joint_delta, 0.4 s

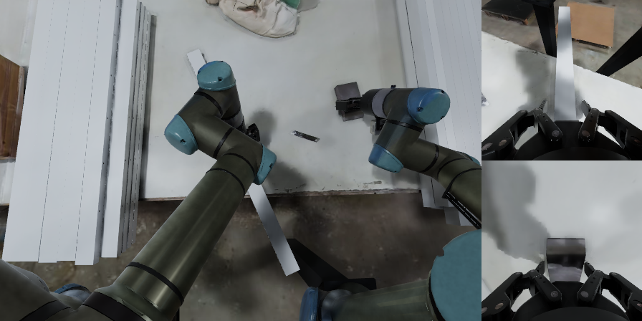R joints 68 -61 115 -167 -78 -29, 650 -355 12, 42 7 -91, -17 98 0, 87. L joints 56 -60 99 -116 -111 -54, 476 21 22, -39 -17 -91, -38 92 0, 77. Camera 354 37 758, 14 -2 -99, -3 -100 2

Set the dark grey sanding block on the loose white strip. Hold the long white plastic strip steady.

R500502500498500500496 L500501501499500501496
